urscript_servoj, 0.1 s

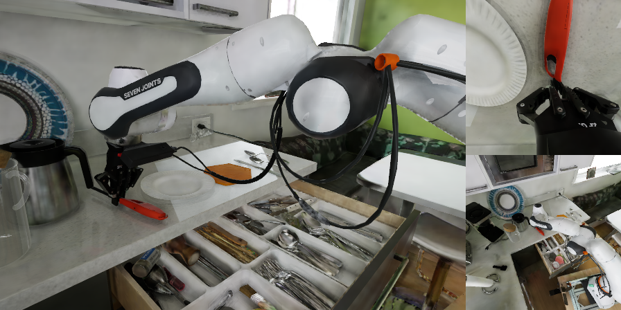R joints 34 61 -11 -52 14 123 -4, 725 410 17, 11 13 -99, -44 89 7, 16. Camera -12 527 379, 80 -52 -31, -53 -85 4
servoj([0.5965, 1.0731, -0.1856, -0.9116, 0.2477, 2.1454, -0.0636])
rq_move(210)

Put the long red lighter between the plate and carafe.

servoj([0.6004, 1.0613, -0.1866, -0.9264, 0.2465, 2.1530, -0.0703])
rq_move(254)
